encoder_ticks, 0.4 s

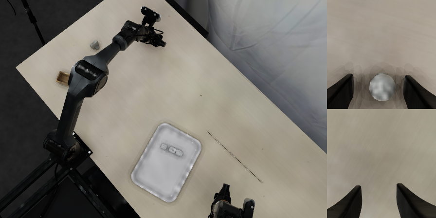R joints 21 97 -53 -7 52 84, 269 -228 96, 6 -9 -99, -86 -51 0, 39. L joints 15 143 -115 -5 35 5, 578 456 23, 51 13 -85, 26 -96 1, 56. Camera 221 10 1023, 15 17 -97, 73 -68 0
2288,3151,1442,1972,2636,3001,39,2221,3676,745,1994,2444,2100,56

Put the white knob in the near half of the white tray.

2288,3151,1442,1972,2636,3001,39,2217,3675,745,2001,2439,2099,52
